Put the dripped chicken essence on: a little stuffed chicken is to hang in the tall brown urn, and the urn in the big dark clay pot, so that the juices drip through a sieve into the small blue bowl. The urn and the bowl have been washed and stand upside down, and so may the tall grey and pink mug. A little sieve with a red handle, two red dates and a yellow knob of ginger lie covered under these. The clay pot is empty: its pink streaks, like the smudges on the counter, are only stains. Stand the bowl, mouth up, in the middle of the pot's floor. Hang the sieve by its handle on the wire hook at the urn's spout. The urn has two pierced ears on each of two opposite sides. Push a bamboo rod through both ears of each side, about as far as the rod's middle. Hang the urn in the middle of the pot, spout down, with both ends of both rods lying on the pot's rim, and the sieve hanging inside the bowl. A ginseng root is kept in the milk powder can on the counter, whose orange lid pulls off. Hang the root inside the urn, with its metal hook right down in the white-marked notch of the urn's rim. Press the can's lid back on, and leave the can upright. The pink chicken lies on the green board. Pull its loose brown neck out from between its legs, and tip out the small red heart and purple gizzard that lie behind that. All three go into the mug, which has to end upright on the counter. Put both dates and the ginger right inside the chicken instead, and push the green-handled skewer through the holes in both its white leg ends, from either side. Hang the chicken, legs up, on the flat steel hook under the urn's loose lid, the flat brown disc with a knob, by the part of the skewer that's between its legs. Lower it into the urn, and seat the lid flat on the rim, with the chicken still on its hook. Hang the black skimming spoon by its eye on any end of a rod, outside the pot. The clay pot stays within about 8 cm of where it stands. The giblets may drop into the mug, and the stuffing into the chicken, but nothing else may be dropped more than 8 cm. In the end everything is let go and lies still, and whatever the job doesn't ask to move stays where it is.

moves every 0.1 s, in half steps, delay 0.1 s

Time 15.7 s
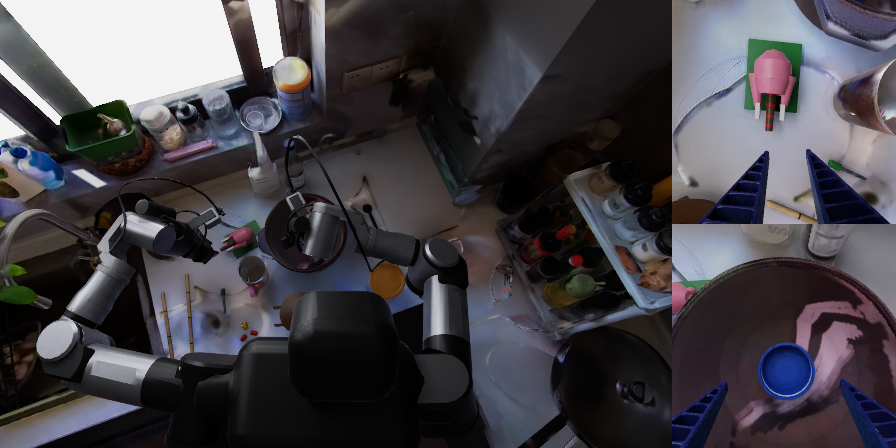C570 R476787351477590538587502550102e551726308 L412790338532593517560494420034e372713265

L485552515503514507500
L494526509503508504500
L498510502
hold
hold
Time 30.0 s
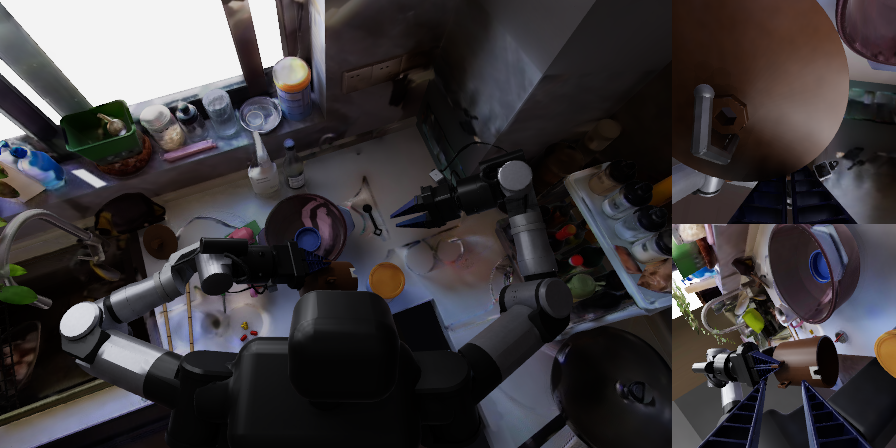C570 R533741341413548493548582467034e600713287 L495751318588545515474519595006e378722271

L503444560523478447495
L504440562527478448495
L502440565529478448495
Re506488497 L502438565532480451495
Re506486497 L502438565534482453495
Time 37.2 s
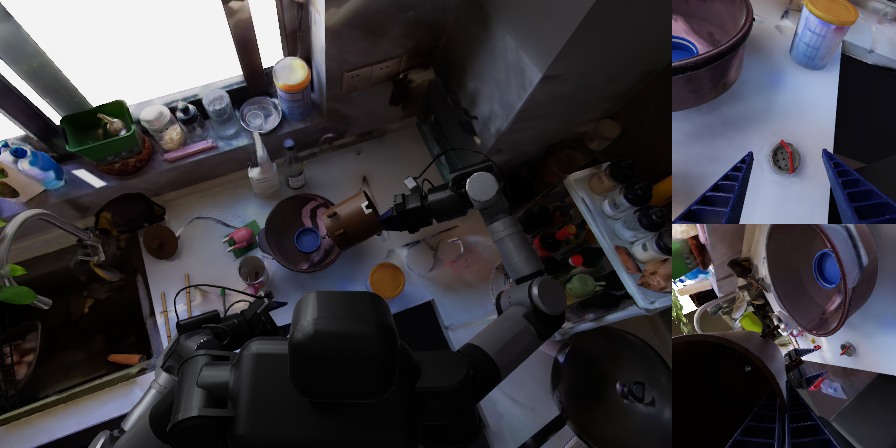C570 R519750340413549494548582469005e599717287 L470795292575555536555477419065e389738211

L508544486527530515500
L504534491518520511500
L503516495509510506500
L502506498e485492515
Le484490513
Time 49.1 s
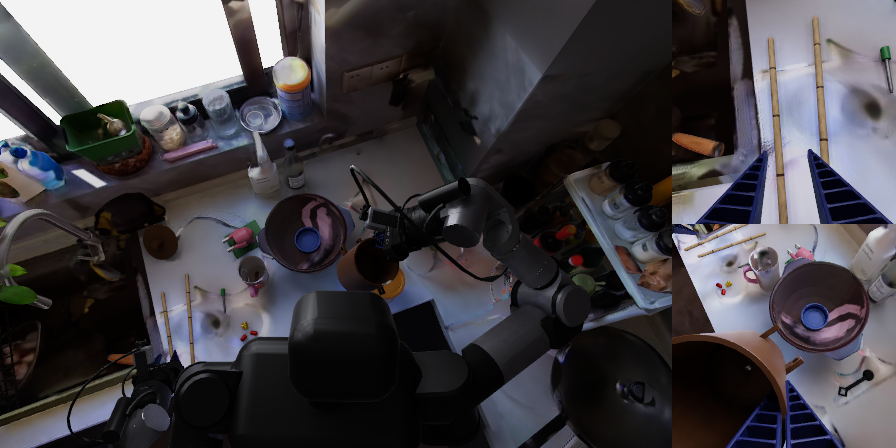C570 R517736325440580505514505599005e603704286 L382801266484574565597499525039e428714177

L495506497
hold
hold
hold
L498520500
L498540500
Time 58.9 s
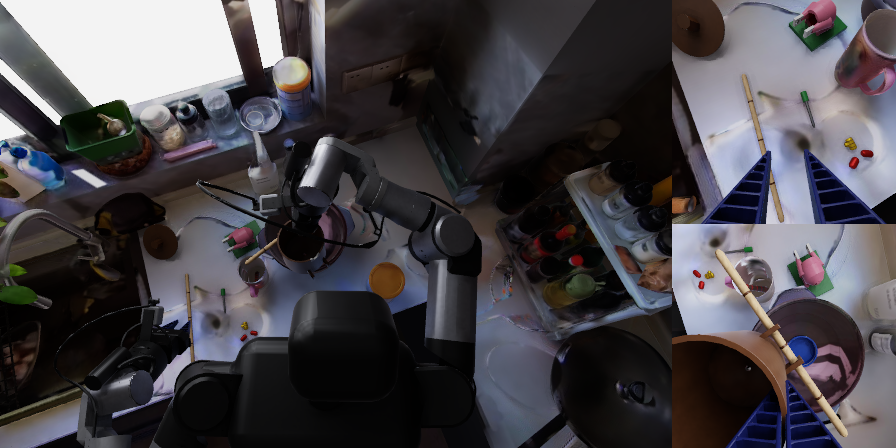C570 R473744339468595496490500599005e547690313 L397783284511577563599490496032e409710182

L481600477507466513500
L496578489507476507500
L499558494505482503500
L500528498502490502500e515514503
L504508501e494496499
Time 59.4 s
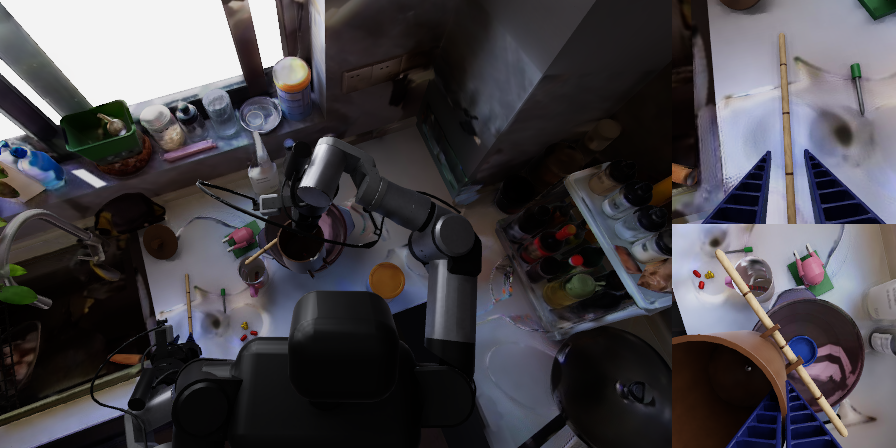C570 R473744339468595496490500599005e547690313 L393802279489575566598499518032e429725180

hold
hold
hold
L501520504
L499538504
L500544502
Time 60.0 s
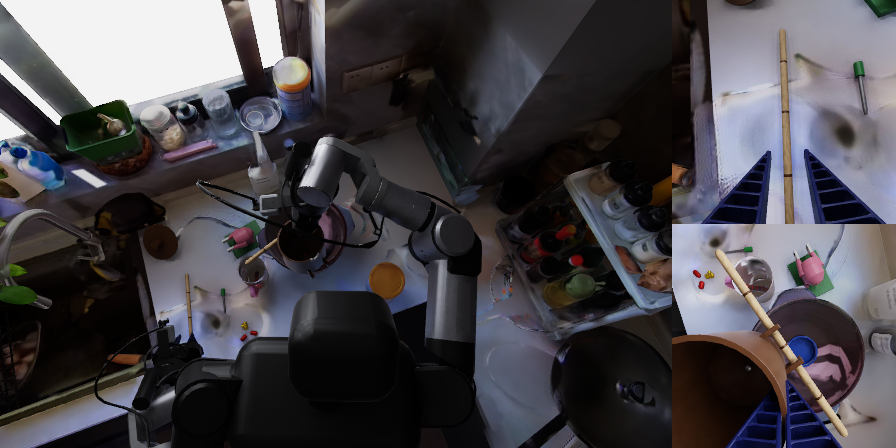C570 R473744339468595496490500599005e547690313 L393805279488574566598499518032e428725180

L500542502e477508506
L500534502e472502505
L502530500
L502520500
L502514500
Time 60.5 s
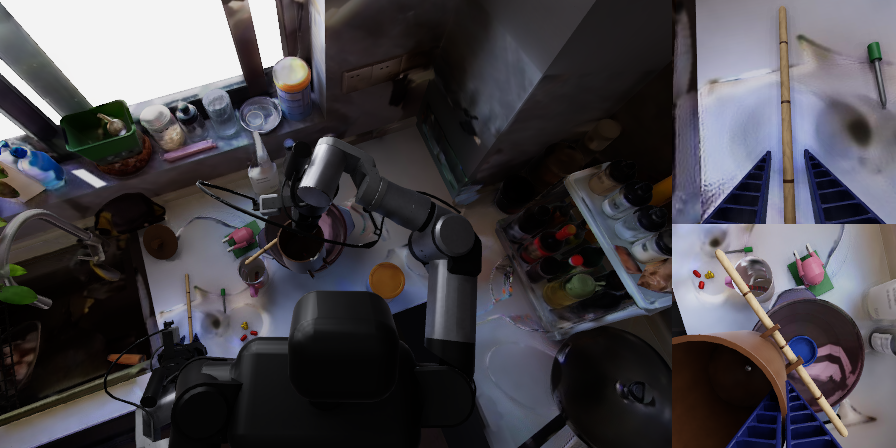C570 R473744339468595496490500599005e547690313 L393814279488574566598499519032e425728182

L500506502500500502468
L500502502500500502468e490496500
L502500502500500500481e486494501
L502500502500502498492
L500500502500500500492
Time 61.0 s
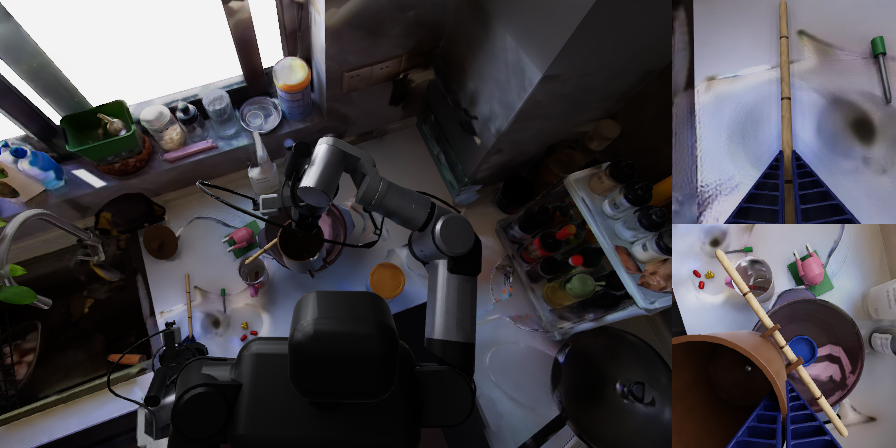C570 R473744339468595496490500599005e547690313 L393815279488574566598500518009e424728182

L500500500500500500492
hold
hold
hold
hold
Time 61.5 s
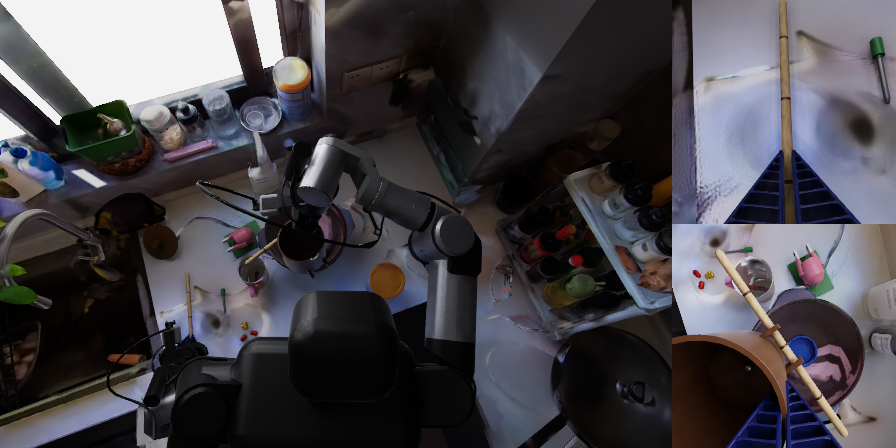C570 R473744339468595496490500599005e547690313 L393815279488574566598499518009e423727182

R502510522500506500495 L500474500
R506518544500514500495 L500446500
R514532573500524500495 L504426509500514502492
R517540592500530500495 L509420517500528502492
R521544602498536500495 L518424533500542502492
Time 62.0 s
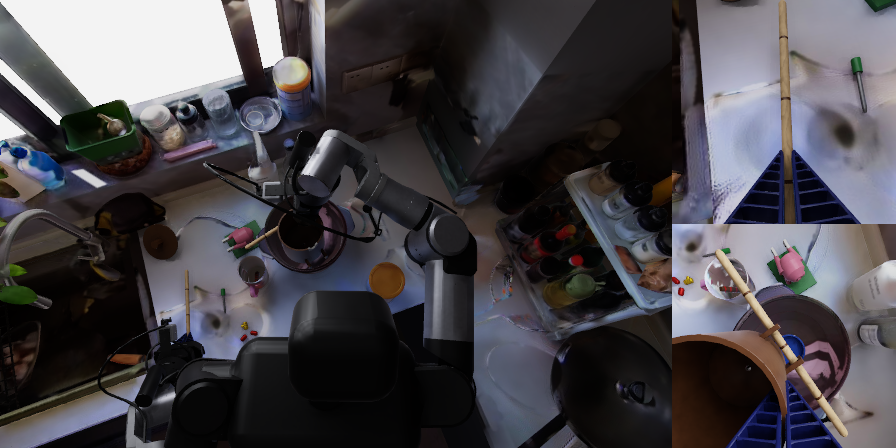C570 R474748350467595501501500600005e544692313 L394804280493575566599499512009e417719182

R519542602498536500495 L529428545500550502492
R517532580500528500495 L535434557500554502492
R513522557500520498495 L538440560500556502492e371388605
R507510529500510498495 L540444564500556502492e394404617
R504500509 L540450562498556502492
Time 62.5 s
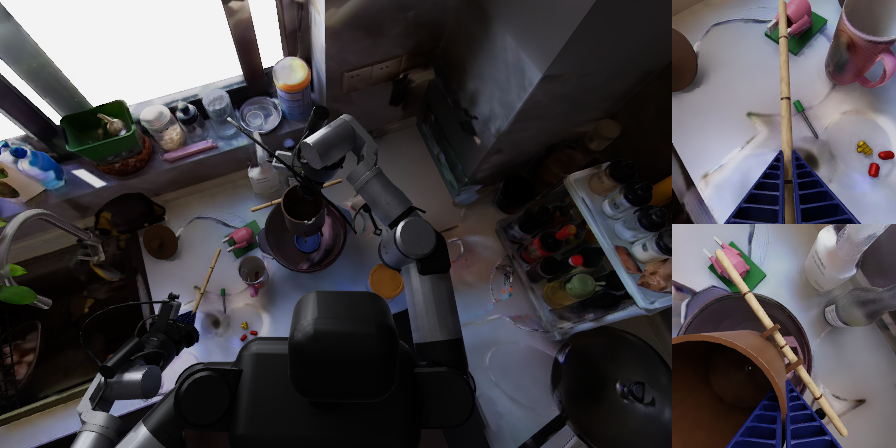C570 R477757369468595507523501597005e531694311 L403787294524574563594499466009e387695197

R505498503 L541450566500556502492
R505498503 L542448572502554502492
R505498503 L548450572502554502492
L550454572502554502492e456528602
L556460569502554502492e464522614
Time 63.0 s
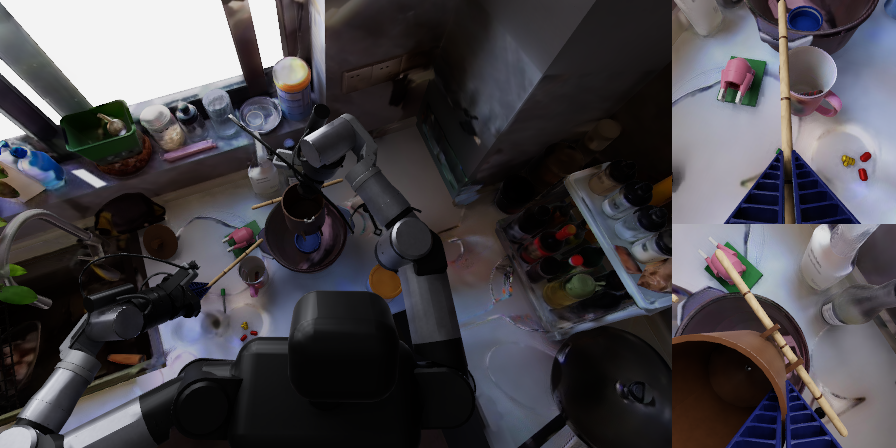C570 R478757370469595507525501597005e530694311 L416775309551575543566498425009e373692221

L561464566504554501492
L550474550502542502492
L533486533500528502492
L515494515500514500492e497532529
L506494509e499522506
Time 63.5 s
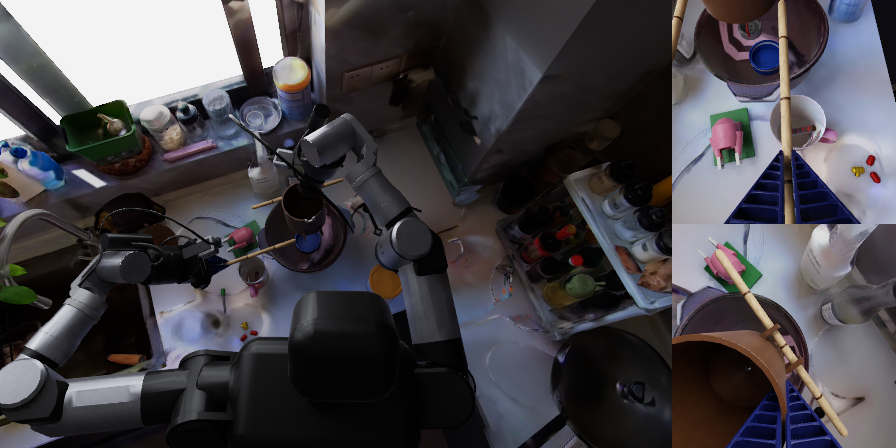C570 R478756370469595508525500597005e530694311 L428768321562575522535499406009e368694245

L501498504
hold
hold
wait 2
L511500506
L522502510500502498492
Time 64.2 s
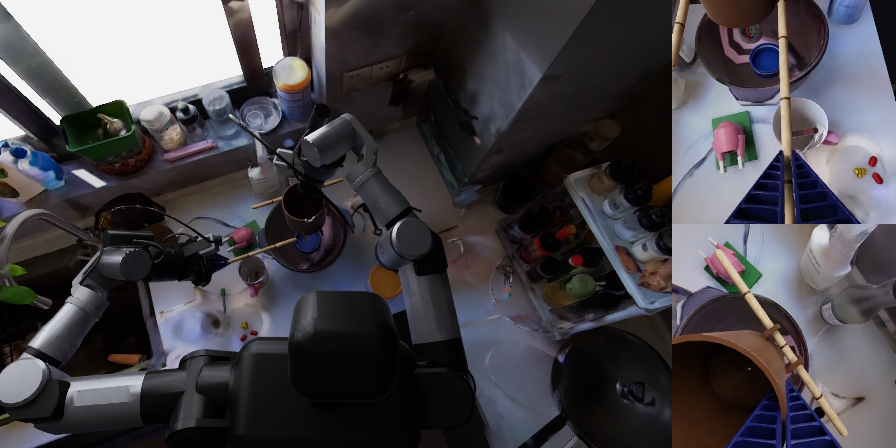C570 R478756370469595508525500597005e530694311 L429768322563575522534500406009e368697246

L526502509e499522514
L522502508e499536506
L526498509
L526498507
L530500509e501524514
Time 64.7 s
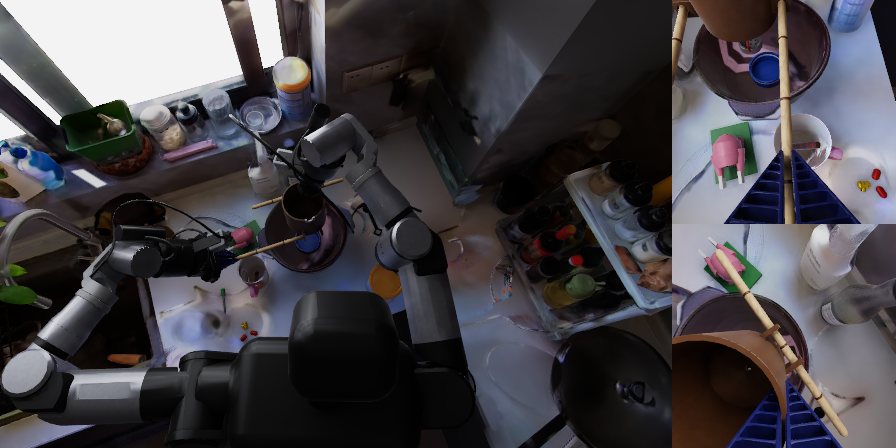C570 R478756370469595508525500597005e530694311 L434768325564574522533499406009e368700250

L534500510e501534516
L541496513
L541498513
L545498514
L547498514
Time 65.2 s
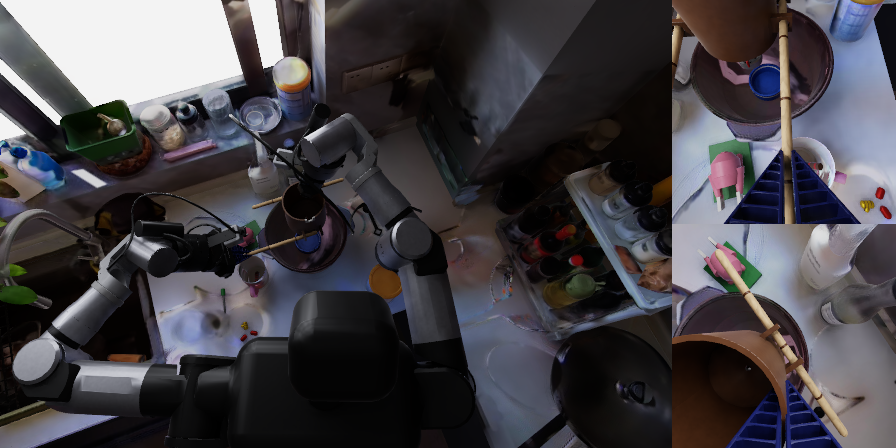C570 R478756370469595508525500597005e530694311 L443768328563574522534499406009e369705256

L554498516
L558498518
L564496518
L566498518
L567498520
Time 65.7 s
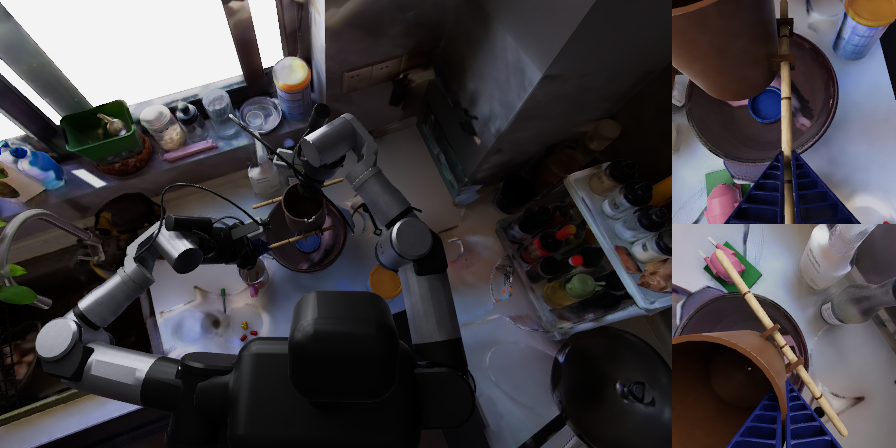C570 R478756370469595508525500597005e530694311 L457768333563574522534499406009e373712267

L567498520
L552498517
L539498511
L524498508e515520517
L517500505e512518512
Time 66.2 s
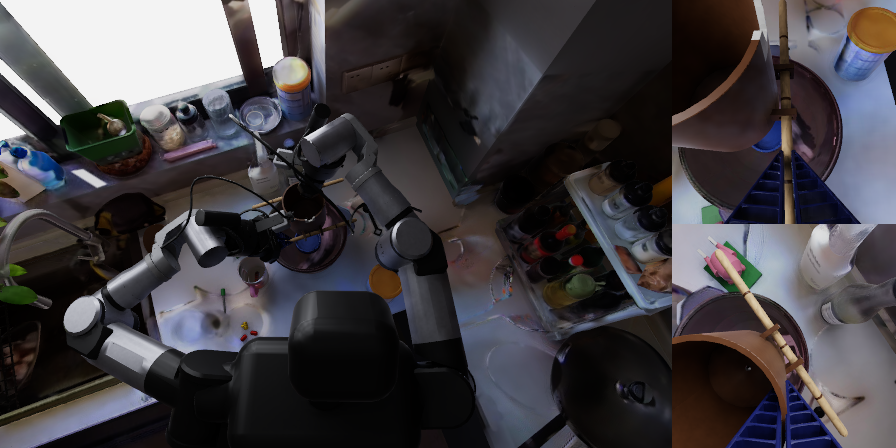C570 R478756370469595508525500597005e530694311 L470768337563574522533499406009e379719277

L509498502502500500518
L502500502500500500518
L502500500500500500515
hold
hold
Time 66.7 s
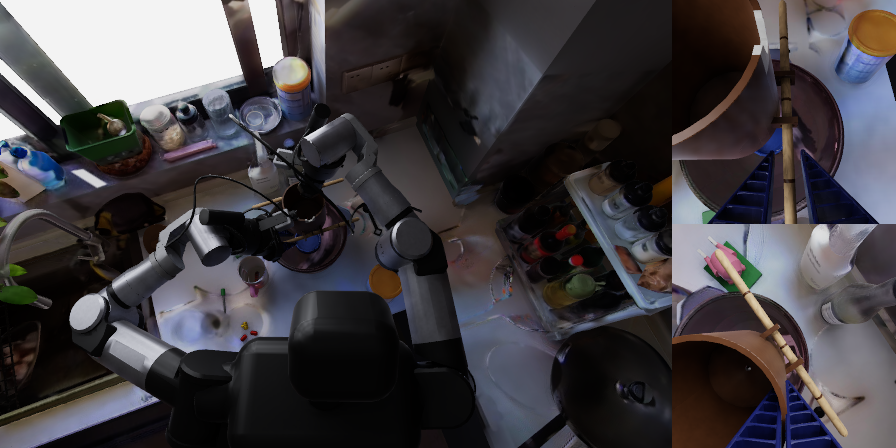C570 R478756370469595508525500597005e530694311 L471768337563574522533500406026e380720278

hold
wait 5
R502502491500510500495 L480488493
R507502482500520500495 L463474487
R517512472502532500495 L453468486
R520518466502542500495 L455468486
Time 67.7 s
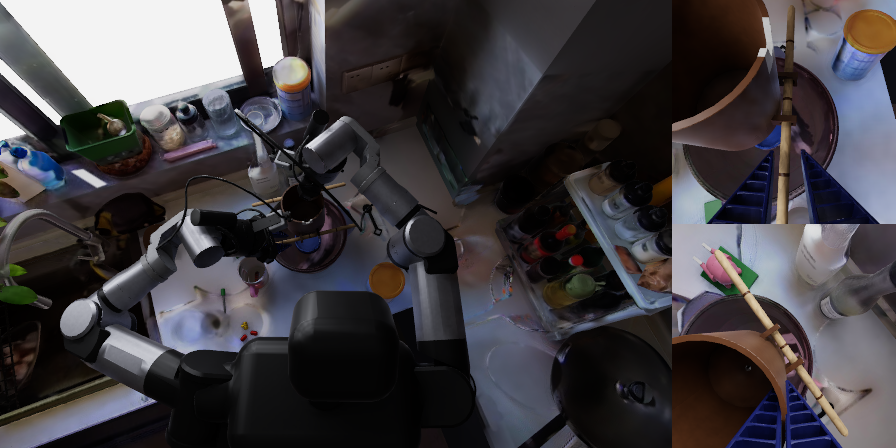C570 R479756368469594511537501593005e537695312 L467765335564574522533499406026e378717275

R516518468500530498495 L472482493
R508514476500520498495 L490496500
R504508491500512500495
R504506497
R504502501
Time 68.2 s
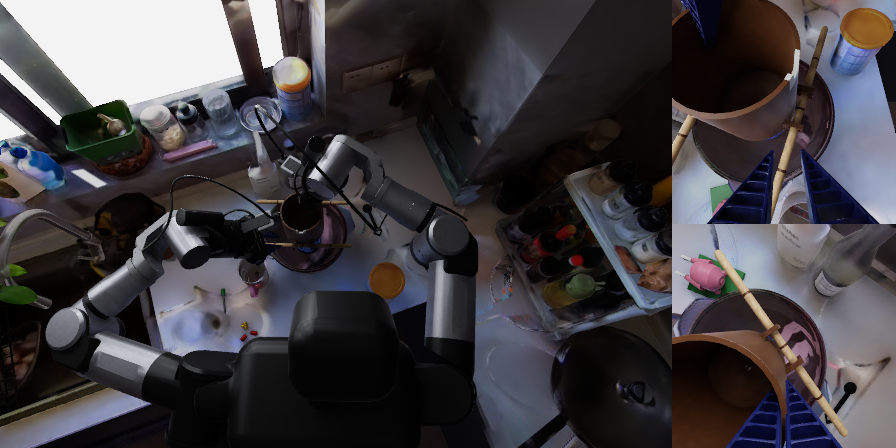C570 R481759363473595518557501582005e548696313 L462762334563574522533500406026e375713272

hold
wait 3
R502518502
R502534502
R502544500
R498542498
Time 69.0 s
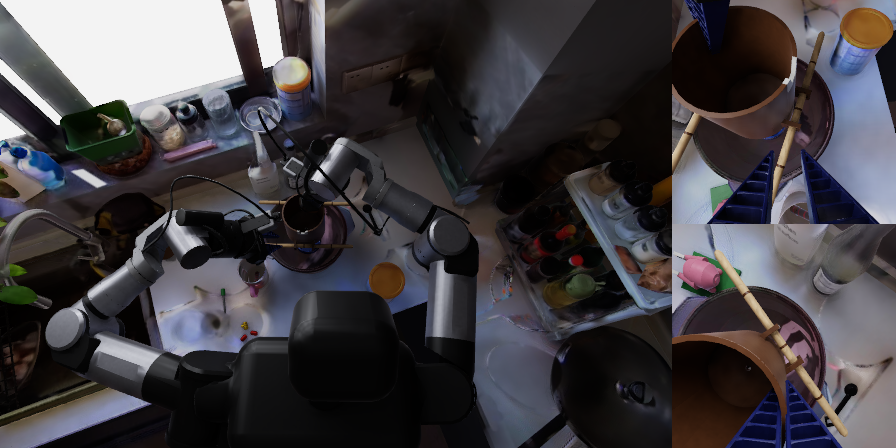C570 R482764363473594518557501582005e549698313 L462762334563574522533500406026e375713271

R497538496
R500536498
R500530498
R500526498
R498518498
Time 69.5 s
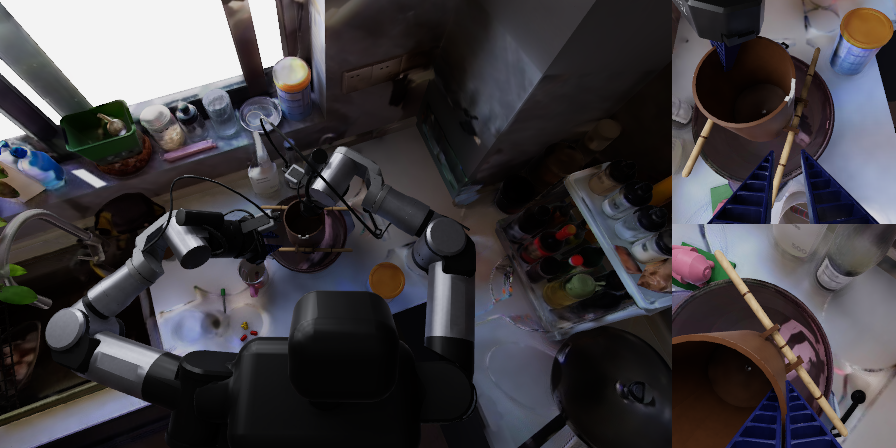C570 R482772363473595518557501582005e549703313 L462762334563574522533500406026e375713271

R497514496
R498508498502500498521
R498504498500500498521
R498500498500498500516
hold
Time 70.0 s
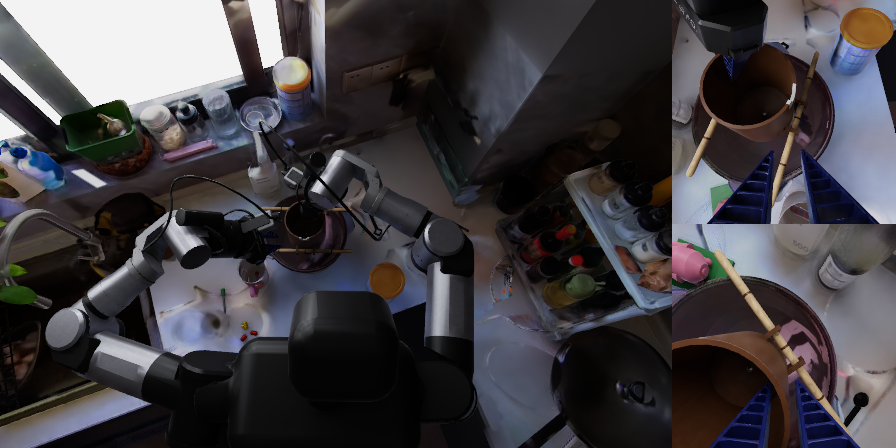C570 R482774363473595518557500582024e549704313 L462762334563574522533500406026e375713271

hold
hold
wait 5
R506484497
R509468494
R518442488498504500500
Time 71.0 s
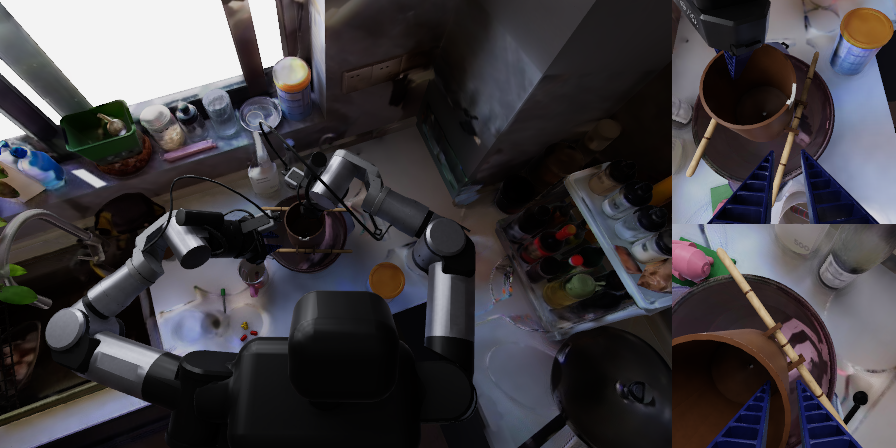C570 R483773363473595518556500583025e550703313 L462762334563574522533500406026e375713271

R523426483494508501500
R535430479487518505508
R544442472479528506508
R559464465471540507514
R564478460467546508510
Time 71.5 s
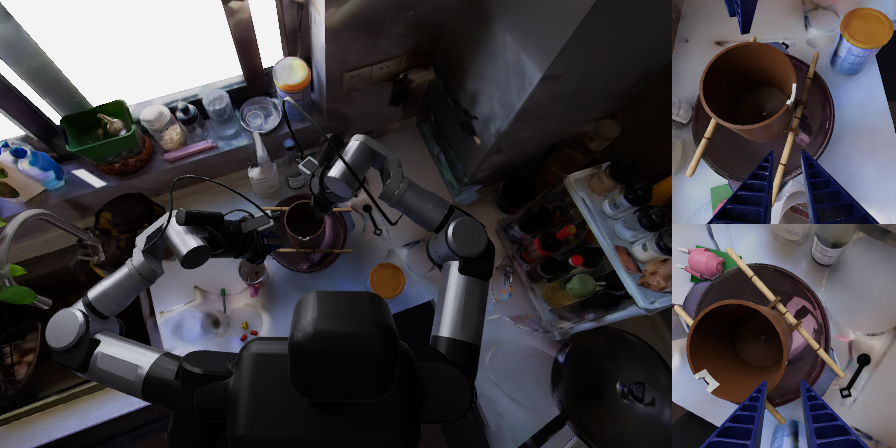C570 R491758356472596510569513571034e558697312 L462762334563574522533500406026e375713272

R571494456463548509515 L519492494498502502507
R569500457463548511510 L539484489499502504507
R569506457463548509515 L574478480500506508516
R569508455461546509510 L594476472498508513513
R567512455461548509515 L606480470498510513520
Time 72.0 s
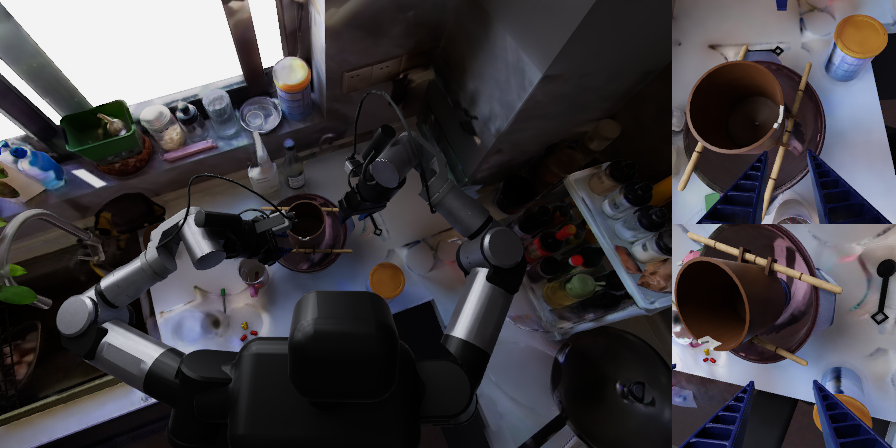C570 R509756345464593492589537526056e575699307 L472759332560577520532499405041e380714280

R569516457463550509510 L604488470498510513514
R567520455463548511514 L604498468496508513521
R565522455463548511510 L605502472498508513514
R563526456463548509515 L603508473499508514520
R563528456461548509510 L600512471497508515514
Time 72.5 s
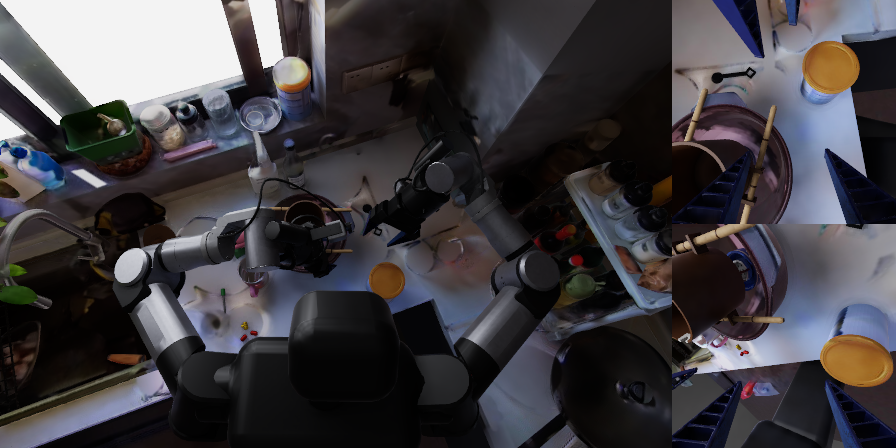C570 R526761334449584480585545472078e593704296 L499757324552584514527500404072e404716302

R561534456461548509515 L598520471496508513520e624506544
R559538458463550509510 L597528476498506513514e622508530
R555544459463550509512e545524435 L593538475497504515515
R553550459461548509507e537526436 L589546477497506515508
R542556462461550511506 L574564480497506515506
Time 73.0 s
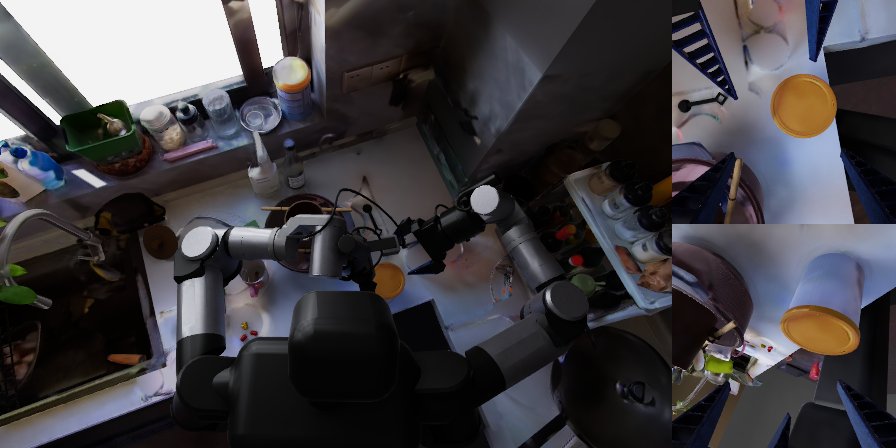C570 R540770323433571480558533426099e606708280 L524764317542590509521500402100e433717312

R539564468461552509500 L562576484497504515500
R525572471461550507500 L541566490498504511500
R516578477461548507500 L523550494499502506500
R507562482469538508500 L508526499
R502548487479528506500 L504510497
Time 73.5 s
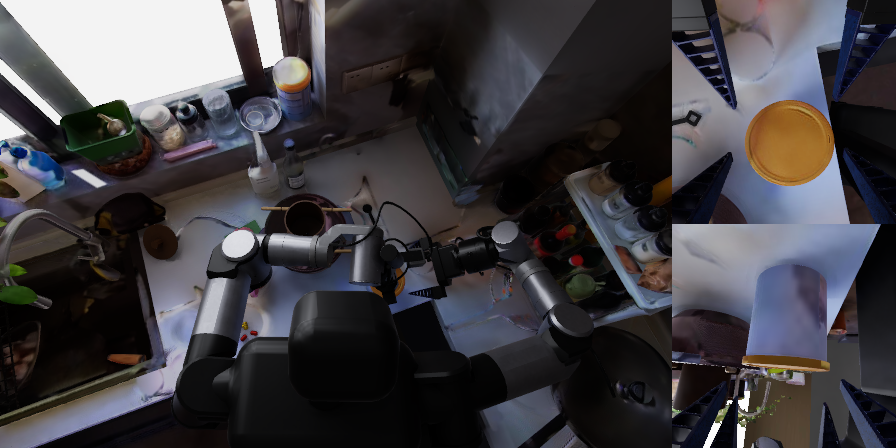C570 R547786316420560490518507402102e610714269 L536779314535594506518499402103e450719310

R499524496490514502500 Le501486504
R499510496 Le501486504
hold
hold
hold
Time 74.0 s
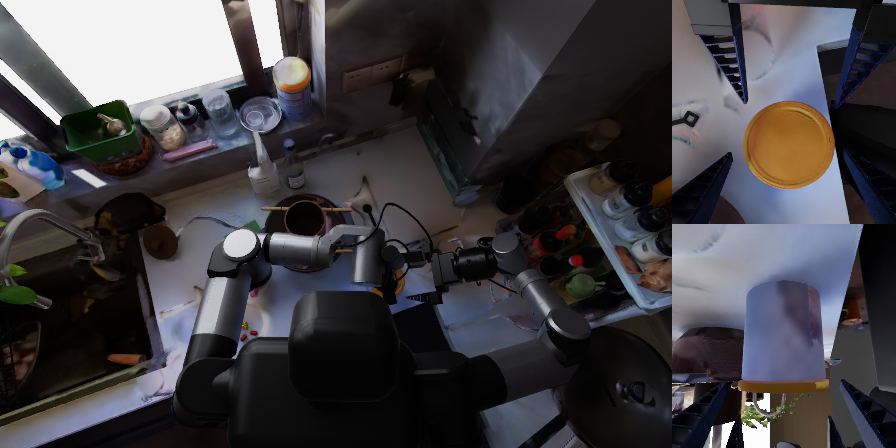C570 R547790315419558493509501400102e611717267 L536779314534594506517499402103e450719310

hold
R483510497 L497512496
R464520492 L493522495
R453526488 L493530495500502502500
R455528490 L497530496
R462526493 L500530498
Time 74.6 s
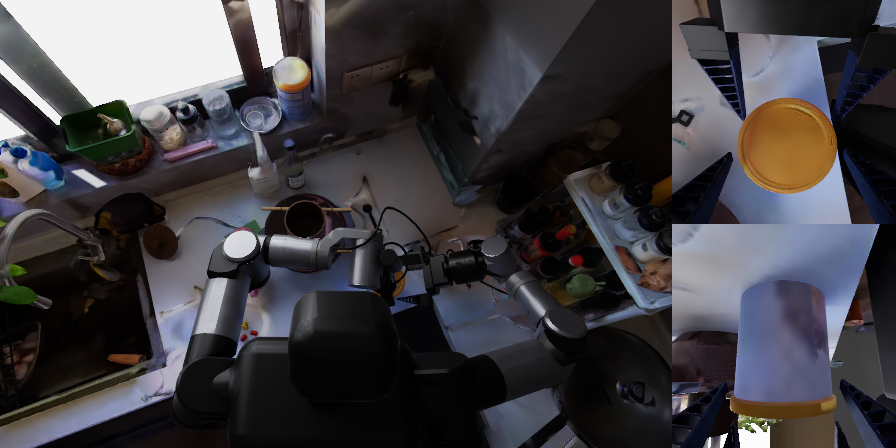C570 R540794315419558494508501400102e610719267 L535784314534594506517500401103e449720310

R466522494 L498530498e498500500
R477516496 L498524498e498494502
R485510497 L496516503
R494504499498500500460 L498506502500500500460
R496500501498498500460 L500502502500500500460
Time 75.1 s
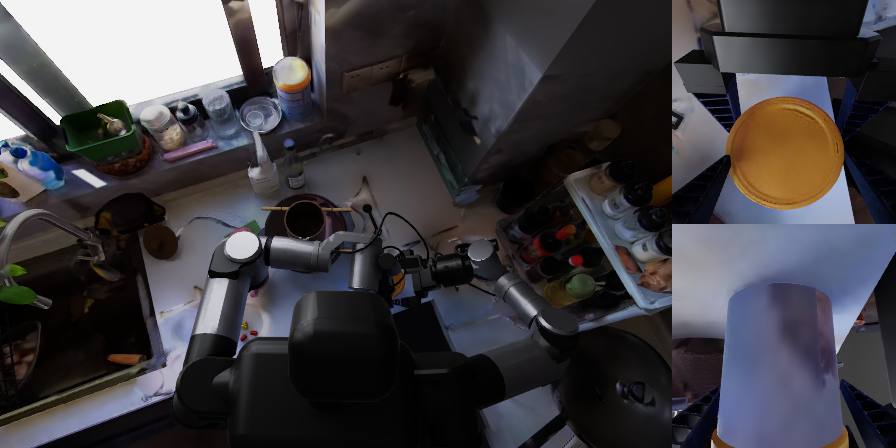C570 R534799314419558493508500400096e608723268 L535789313534594505517500401098e449721310

R500500500500498500468 L500500500500500500470
R500500500500500500471 L500502500500500500471
R500500498500500500471 L500502500500500500471
R500500498500500502471
hold
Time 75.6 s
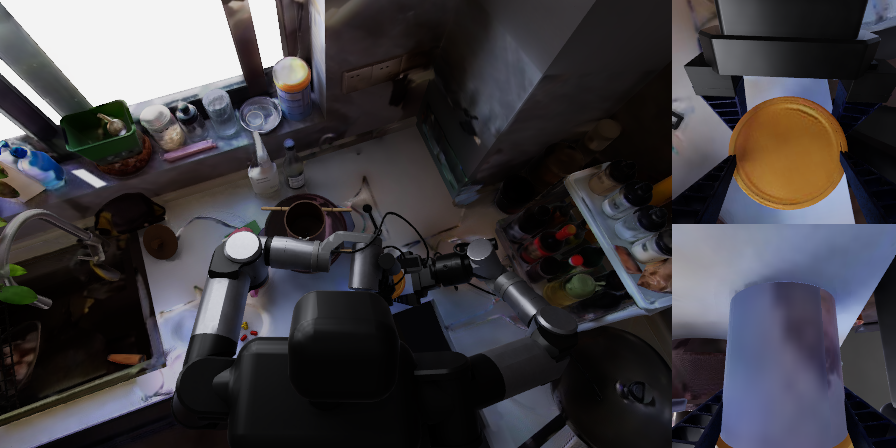C570 R534799314419558493509500400087e608723269 L535789313534594505517500401094e449721310

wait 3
L498494500
L498486500
L498480500
L503474504
R505504503 L503462504
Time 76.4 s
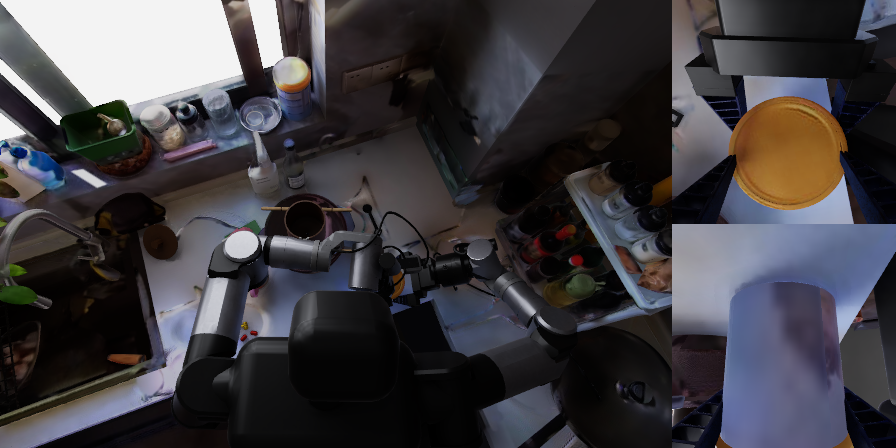C570 R533798313418556492509500400087e608723269 L534788313533594505517499401094e449720310

R507508503 L505450503
L476448492e476462513
L450444481e452464515
R500500502500502498516 L424460474
R500500502500500498516 L414476465
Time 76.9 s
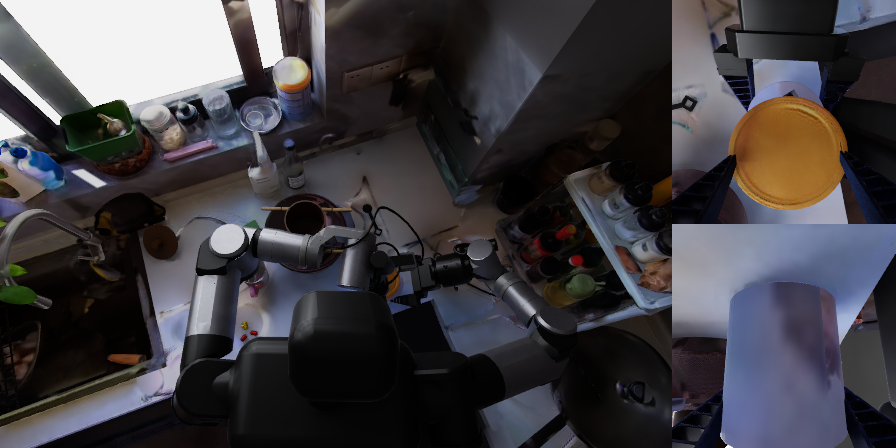C570 R534799314418557493509500400088e608723268 L528776311534594506517500402094e442714312

R500500500500500500514 L403492461
L403498461
L401504460
L403506459e405518471
L403506459e404516463
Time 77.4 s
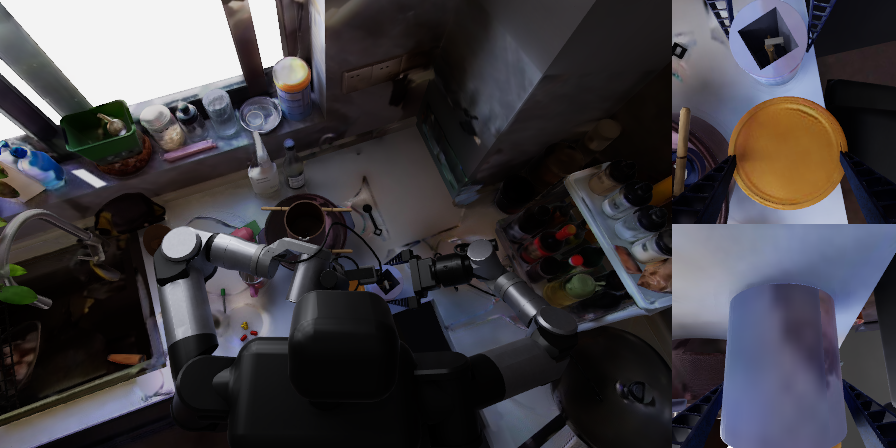C570 R534799314418557493509500400102e608723268 L503775302534594506517500401094e419713310

L401506461
L425504469
L447502477
L475498488
L493498495
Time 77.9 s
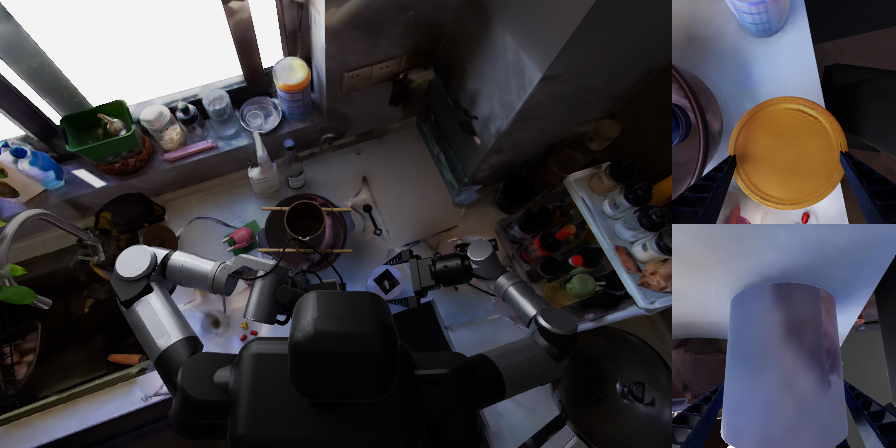C570 R534799314418557493509500400102e608723268 L484777295534594505517500401094e399714301

hold
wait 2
R514490499
R527480501
R543462504505490495496
R552448505509482492500
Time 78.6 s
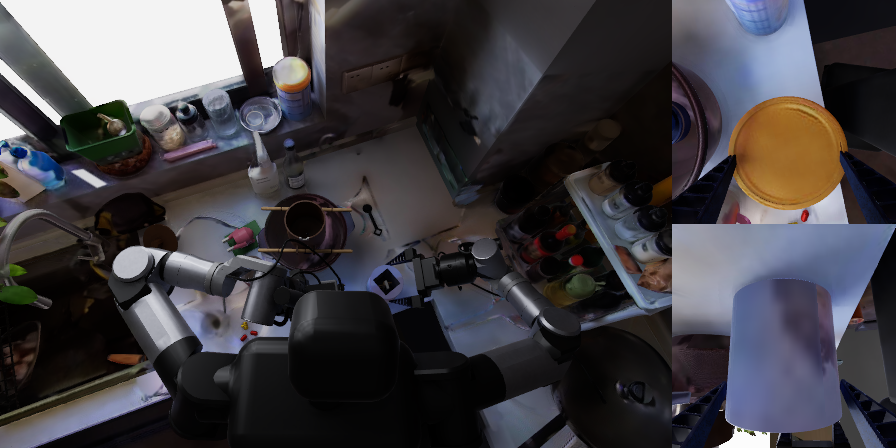C570 R537796313419558492510500400102e609721268 L483777295534594505517500401094e398714300

R542436508518470488487
R529436505524460485489
R513432504527452483481
R507434503529450480486
R500432502529448482481
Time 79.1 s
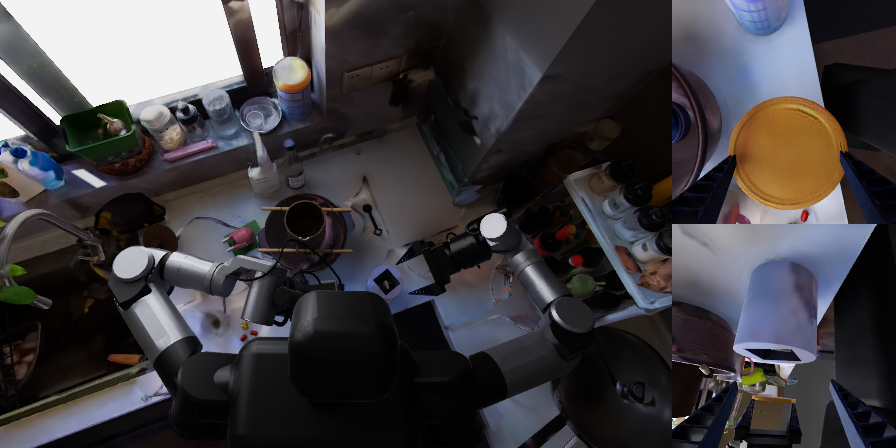C570 R545781314432570479542514411081e609710273 L483777295534594505517500401094e398714300

R500434500529448482487
R496436501529448482481
R492436501529448480486e483478530
R480456502529448480480e478490535
R470474502529448482487
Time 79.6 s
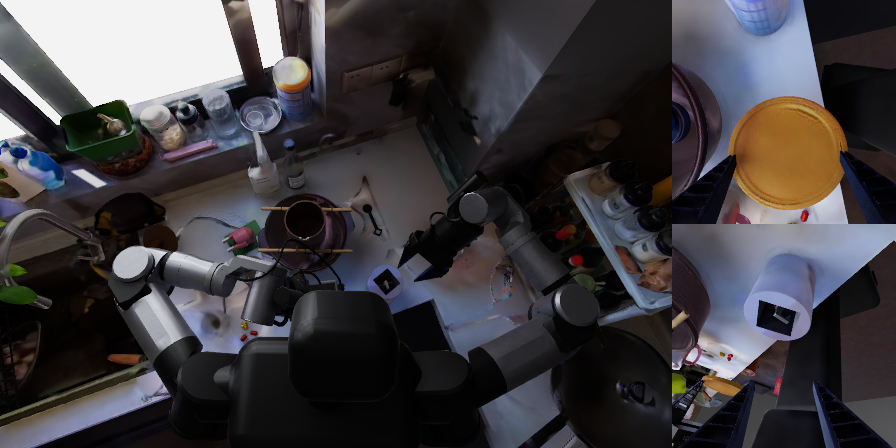C570 R544766314457586473580522445051e606702281 L483777295534594505517500401094e398714300

R469508498529448482482
R469532498529448482487
R475550495527446481487
R479556496527446481493
R487560494525448481500
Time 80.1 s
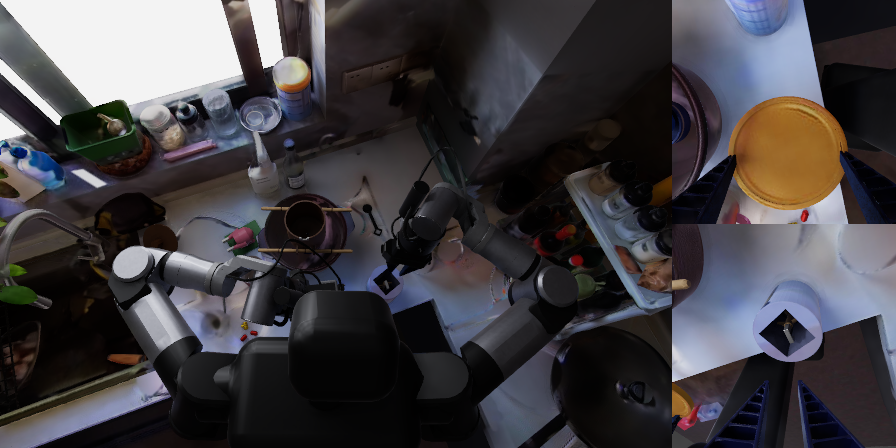C570 R537772315484597484599515493026e599704290 L483777295534594505517500401094e398714300

R489560496525448481500
R493546495519460484500
R497532493514472489500
R502516498507486495500
R501506496e498490502
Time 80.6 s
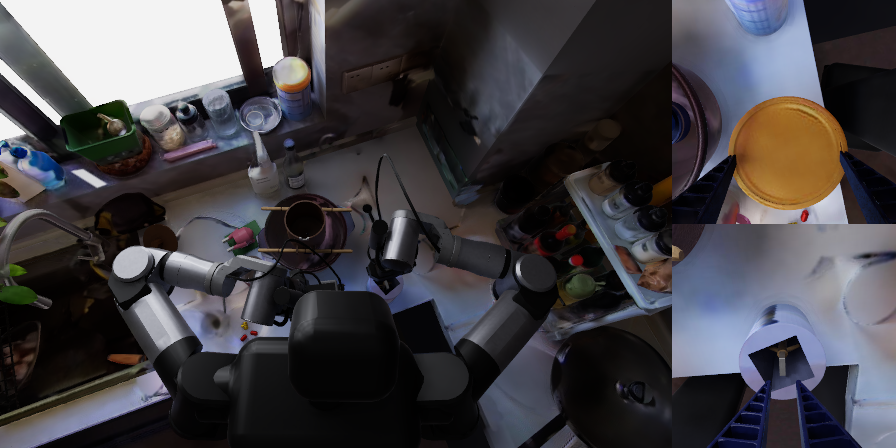C570 R535783314500600500596500528024e593708296 L483777295534594505517500401094e398714300

Re500488502
R506500501
R504500501
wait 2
R500516500
R498530500
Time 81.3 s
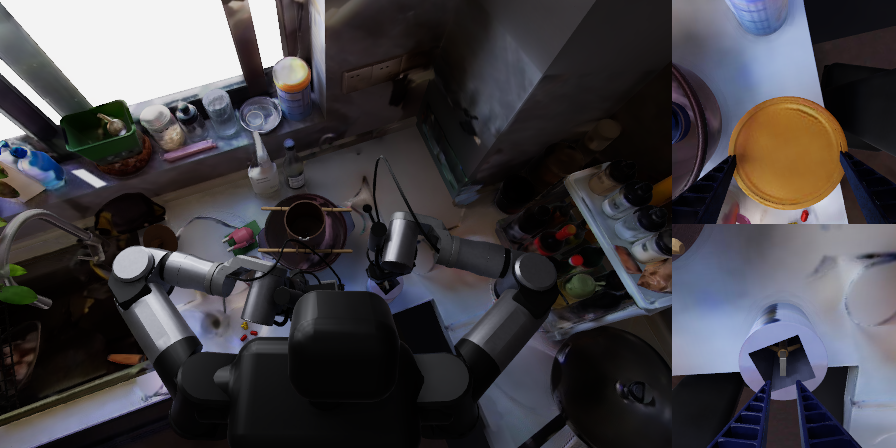C570 R535784314500600500596500529024e593707296 L483777295534594505517500401094e398714300

R497540496
R498540498
R497538496
R498536498
R500526498
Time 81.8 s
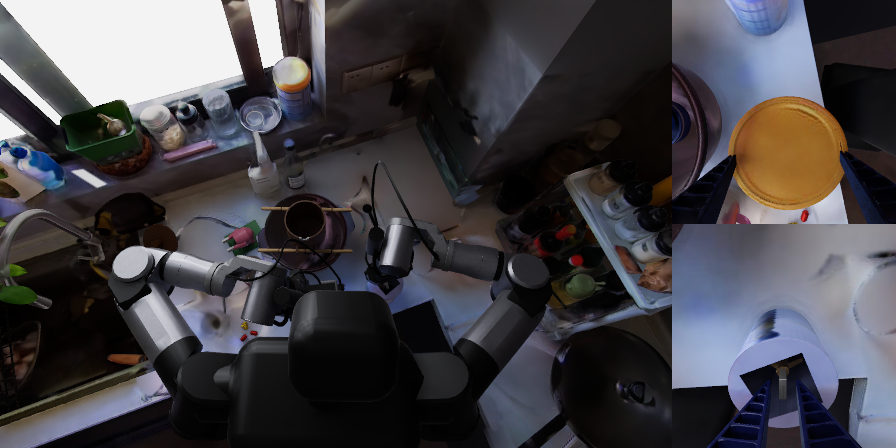C570 R534793314500600500596500529024e592712296 L483777295534594505517500401094e398714300

R500518498
R498508498500500500475
R500504498500500500475
R498502498500500500488
R498502498500500500494
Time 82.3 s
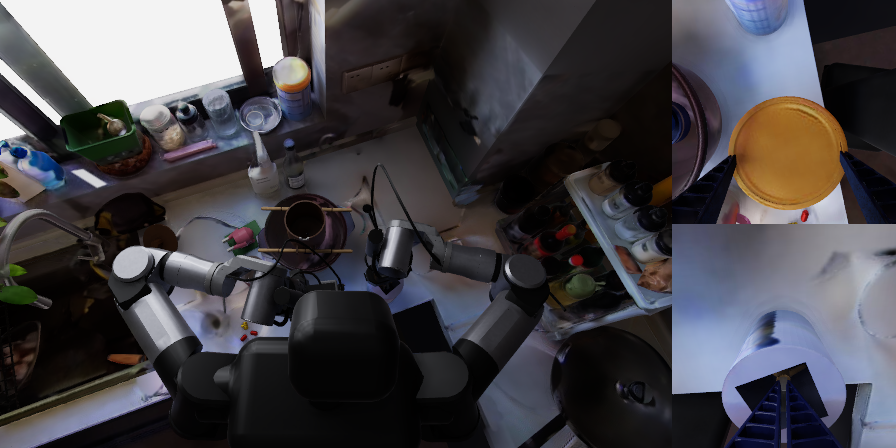C570 R534796314500600500596500529006e592713296 L483777295534594505517500401094e398714300

R500502498500500500494
R500502498500500500494
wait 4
R500482500
R500464500
R499434504
R499414504
R497406507
